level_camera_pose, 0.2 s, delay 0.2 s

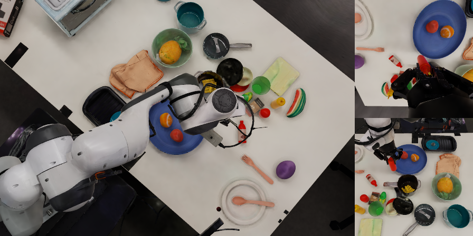R 133 1252 164, 1 100 1, -76 0 65, 34. Camera 1410, 0 99 12, 100 0 0
R533813291501600501424500565034

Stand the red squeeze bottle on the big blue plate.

R516818288500600501425499566000
